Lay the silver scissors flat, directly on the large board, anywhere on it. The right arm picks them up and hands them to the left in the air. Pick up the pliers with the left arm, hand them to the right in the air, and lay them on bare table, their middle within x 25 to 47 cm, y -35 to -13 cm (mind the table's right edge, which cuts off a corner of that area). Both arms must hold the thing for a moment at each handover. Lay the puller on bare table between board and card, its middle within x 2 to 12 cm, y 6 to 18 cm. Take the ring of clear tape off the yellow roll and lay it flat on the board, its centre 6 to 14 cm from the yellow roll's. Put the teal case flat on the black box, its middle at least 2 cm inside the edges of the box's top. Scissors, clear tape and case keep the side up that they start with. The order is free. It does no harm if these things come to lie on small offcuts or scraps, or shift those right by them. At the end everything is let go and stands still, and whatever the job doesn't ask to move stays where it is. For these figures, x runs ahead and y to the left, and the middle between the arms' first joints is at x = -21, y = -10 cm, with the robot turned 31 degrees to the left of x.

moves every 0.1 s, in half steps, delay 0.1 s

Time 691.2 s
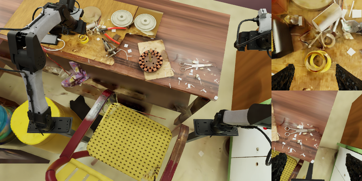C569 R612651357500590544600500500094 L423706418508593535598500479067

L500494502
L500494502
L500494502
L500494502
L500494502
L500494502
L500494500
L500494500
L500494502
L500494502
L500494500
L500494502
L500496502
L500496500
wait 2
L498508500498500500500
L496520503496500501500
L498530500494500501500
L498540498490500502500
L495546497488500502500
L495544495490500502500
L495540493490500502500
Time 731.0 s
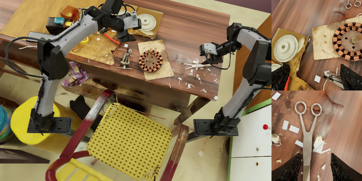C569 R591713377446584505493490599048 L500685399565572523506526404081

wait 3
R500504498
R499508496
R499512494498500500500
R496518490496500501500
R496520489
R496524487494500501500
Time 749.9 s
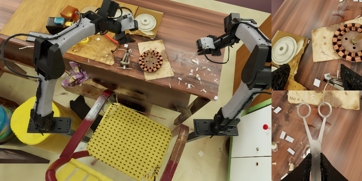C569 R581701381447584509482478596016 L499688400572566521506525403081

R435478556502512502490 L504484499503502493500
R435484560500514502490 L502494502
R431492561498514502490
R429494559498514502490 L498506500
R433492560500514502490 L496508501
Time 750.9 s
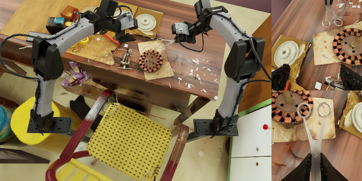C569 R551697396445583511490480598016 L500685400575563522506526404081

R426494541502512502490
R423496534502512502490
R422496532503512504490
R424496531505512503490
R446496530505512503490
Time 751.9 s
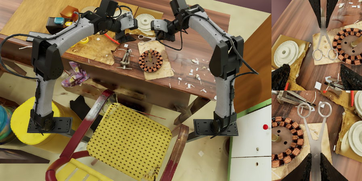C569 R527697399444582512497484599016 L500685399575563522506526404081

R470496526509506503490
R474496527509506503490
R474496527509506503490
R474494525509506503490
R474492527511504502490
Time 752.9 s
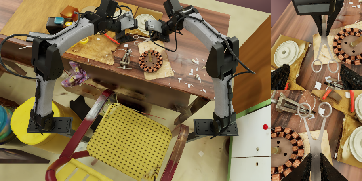C569 R521697398444582512500485599016 L500685399575563522506526404081

R492496524508502501490
R493496519508502501490
R496496513506502501490
R495496509
R497498505
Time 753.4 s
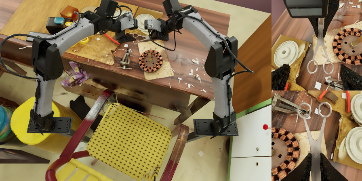C569 R521697401444582516501482598016 L500685399575563522506526404081

hold
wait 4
L503516504496500503500
L503530506495502505500
L503544508493502505500
L506554509491504508500
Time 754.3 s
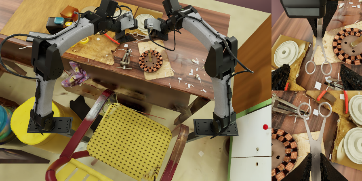C569 R520696402444581517501481598016 L500686400575563522506526404081

L506558509491504508500
L507554507491504508500
L507546503491504506500
L507540505493504505500
L507538505493506505500
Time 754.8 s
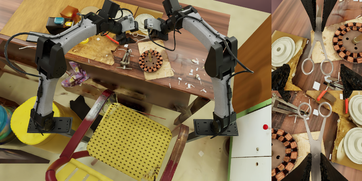C569 R520696402444581517501481598016 L500692401573566519505523403081

L507540503493506505500
L507542503493506505500
L506538499492504503500
L506530499492504503500
L506526497494504501500
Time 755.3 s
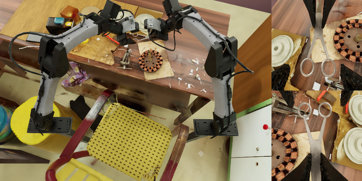C569 R520696402444581517501481598016 L501695402572567518504522403081

L506524497494504501500
L506524497494504501500
L506524497494504501500
L504522499494504501500
L504514497
L502504498
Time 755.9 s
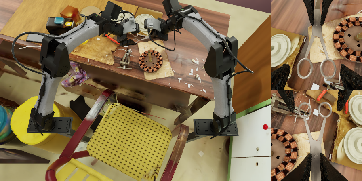C569 R520696402444581517501481598016 L501698401572568516503520402081

L500496498
L500494500
hold
hold
hold
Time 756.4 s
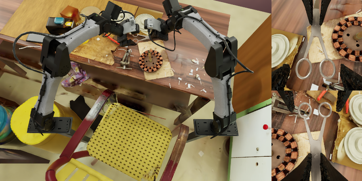C569 R520696402444581516501481598016 L501698401572568515502519402081

hold
L500500500500500500460
L500500500500500500460
L500498500502500500460
L502498502502500500460
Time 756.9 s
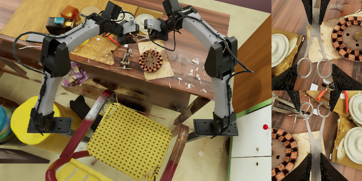C569 R520697402444581517501481598016 L501698401572568514502518402056

L502498502502500500460
L502498502502500500460
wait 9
R500498500500498500529
R500498500500498500529
R500498500500498500523
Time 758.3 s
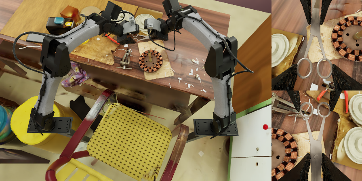C569 R520697402444581517501481598032 L501698401572568514502519402056

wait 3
R500486498502500502500
R502474498505500503500
R501444496509500507500
R503416493516500509500
R503416493516500509500
R505394493520500511500 L486486500
R505390491520500511500 L471474499
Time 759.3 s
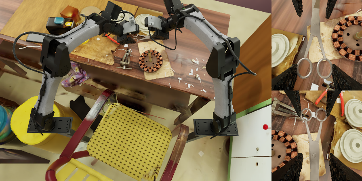C569 R520691402442579520502477597044 L501698401572568515502519402056

R505412493518500509500 L471474497
R505434493513500506500 L448464491498498500490
R503450495509500505500 L426454482496498501490
R503462495507500505500 L421446475496498499490
R503464495507500503500 L414442474495498497490
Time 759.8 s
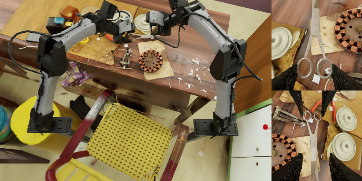C569 R520682401440577524502472596044 L494698403570569517505519402056

R503464495507500503500 L411454469491498495490
R504464497507500503500 L416468462487500496490
R504464497507500503500 L414482460487500496490
R502470498507500503500 L414488458487500496490
R502480500 L420490457489500494490
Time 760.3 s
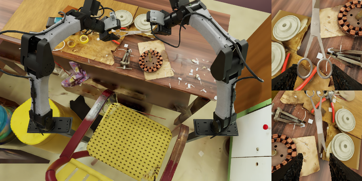C569 R521680401440576525502471596044 L476694403569570520511517402056

R500492502 L421490463493500493490
R500504502 L421492465495500493490
R501506504 L428492470498500490490
R500508502 L428492472500500490490
R498506502 L428494474502500489490
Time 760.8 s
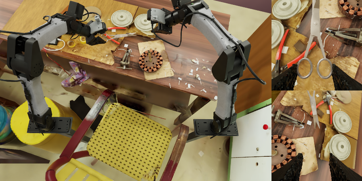C569 R521677400439575526502469595044 L458699401567572520517512402056

R498506502 L433494475504500489490
R498506502 L431496475504500489490
R500506502 L431496475504500489490
R498506502 L435496475504500489490
R498506502 L434502473502500489490
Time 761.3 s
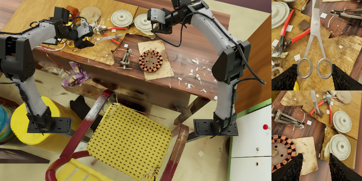C569 R521677400439575526502469595044 L441704401566571525523512403056

R498506502 L436508470500502490490
R500506502 L454504471500504490490
R500506502 L476518468494506489490
R500506502 L498528466488506490490
R498506502 L508540462484508491490
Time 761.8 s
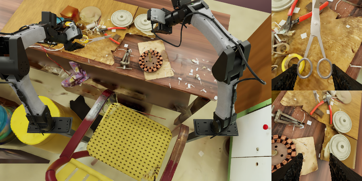C569 R521677400439575526502469595044 L428708401565570528528513405056

R498506502 L512538461482506491490
R498506502 L511546459480506491490
R500504502 L511542459480506489490
R500504502 L512540461480506489490
R498504502 L512538461480504491490
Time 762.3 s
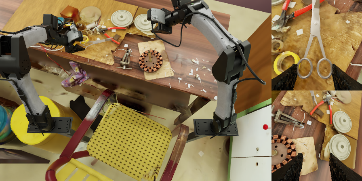C569 R521677400439575526502469595044 L428713400565571525527510404056

R498504502 L514534463480504491490
R500504502 L512530463482504491490
R500504502 L512532463480504491490
R500504502 L512532463480504491490
R498504500 L510528464482504491490
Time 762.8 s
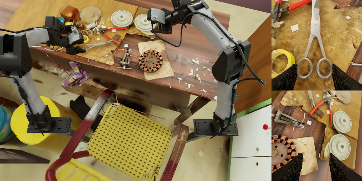C569 R521677400439575526502469595044 L428717399566572523526506404056

R498504502 L508526464483502493490
R498504502 L506524464483502495490
L506524462483502495490
L506522462483502495490
R500496500 L506522462483502495490
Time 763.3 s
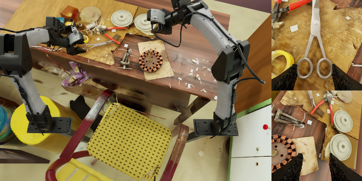C569 R521678400439575526502469595044 L429717399567571522526506404056

R500496500 L506522464483502495490
L505518469485502496490
R500496500 L502512477489502498490
L502500487494502499490
L501496494
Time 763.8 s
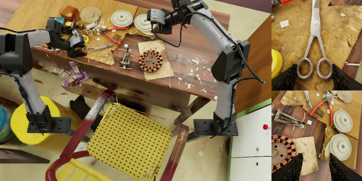C569 R521678400439575526502469595044 L429720396569571518525500403056

L501496496
L499496496
L500496498
hold
hold
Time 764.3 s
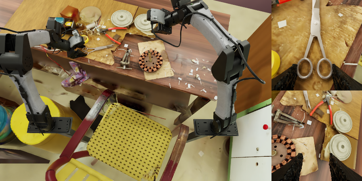C569 R520678401439575526502469595044 L429720395569570517524499403056

hold
L499498504
L499498504
L499498506
L497498507
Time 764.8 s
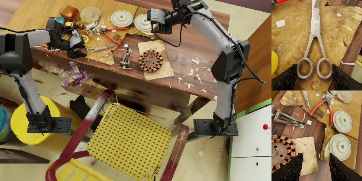C569 R520678401439575526502469595044 L429720394569570516524498403056

L499498506
L499498506
L499498506
L497498507
L497498507502498502519
L499498506502498502519
L499498506502498500517
L499498504
L499498504
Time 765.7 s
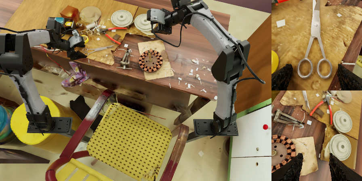C569 R520678401439575526502469595044 L429720394569571516525497403074

L501498504
L501498504
hold
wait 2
L499480504508500501500
L499460508512500500500
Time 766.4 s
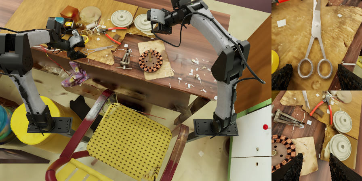C569 R520678401439575526502469595044 L429720394569571516525497403074

L503424516524502500500
L506390523535502500500
L526402542533504500493
L545430559527504503493
L551466560517504503500
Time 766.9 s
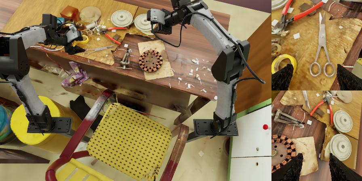C569 R521678401439575526502469595044 L430708399568569525526509404069

L557490561511504504491
L554514564505502505491
L552520566505502505495
L556516567505502507491
L559512569507502507491
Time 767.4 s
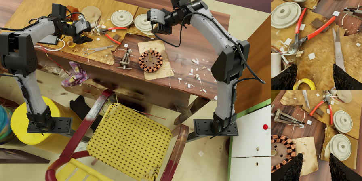C569 R521678401439575526502469595044 L441705411567569528523517404057

L558510565505502507500
L557518559501502508492
L554524554499502508492
L551528548497502509495
L535530526493502507500
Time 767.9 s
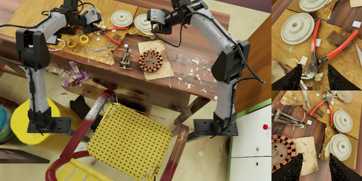C569 R521678401439575526502469595044 L452704427565568533522526406043

L530530519493502507491
L525528514493502507492
L525526518495502507500
L524528512493502505500
L523530506493502505500
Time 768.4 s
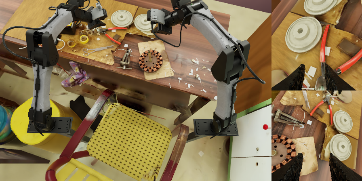C569 R521678401439575526502469595044 L457704434564569535521528406034

L519530503493502505500
L519530503493502505500
L519530503493504505500
L519530503493504505500
L516532499493504505500
